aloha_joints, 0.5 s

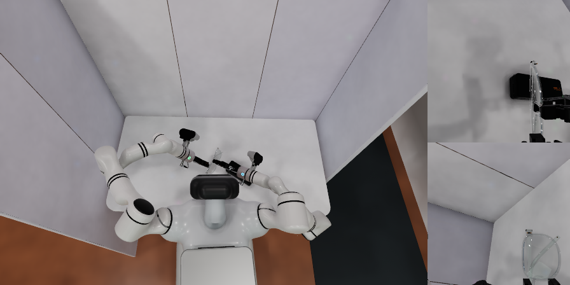R joints -3 105 -120 -93 -85 -28 -190, 341 -23 157, 53 76 -38, 7 -48 -88, 26. L joints -55 -79 139 87 84 50 -196, 325 23 161, 2 -52 -85, -54 -73 43, 0. Camera -183 6 1336, 48 -2 -88, -5 -100 -1
[-0.967, -1.383, 2.428, 1.525, 1.474, 0.864, -3.423, 0.00, -0.058, 1.832, -2.093, -1.630, -1.477, -0.497, -3.322, 0.41]

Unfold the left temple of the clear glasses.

[-0.973, -1.410, 2.439, 1.502, 1.490, 0.853, -3.425, 0.00, -0.060, 1.836, -2.088, -1.623, -1.469, -0.504, -3.337, 0.00]
